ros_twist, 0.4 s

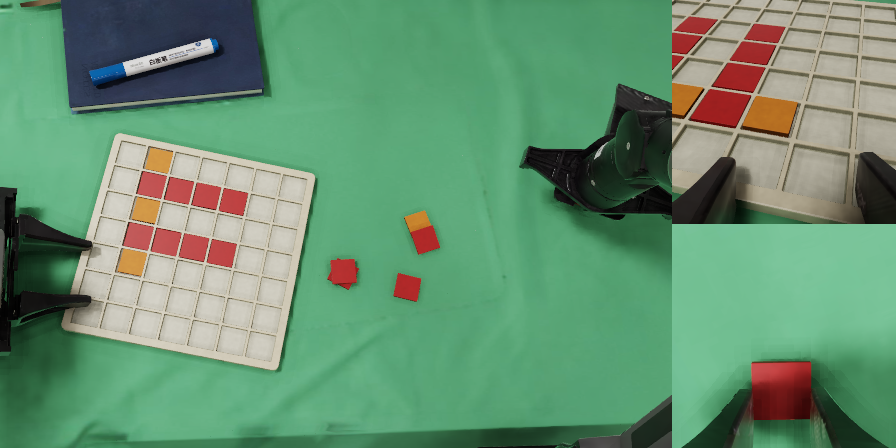R 313 -386 16, 15 -8 -99, -36 -93 2, 24. L 229 147 16, 3 -94 -34, -100 -4 2, 50. Camera 2 -6 865, 31 -12 -94, -4 -99 11

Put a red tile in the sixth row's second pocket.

right_twist: {linear: {x: -0.065, y: 0.231, z: 0.037}, angular: {x: 0.07, y: 0.06, z: 0.06}}
right_gripper: {position: 0.017}
left_twist: {linear: {x: -0.001, y: 0.000, z: 0.000}, angular: {x: 0.00, y: 0.00, z: 0.00}}
left_gripper: {position: 0.050}
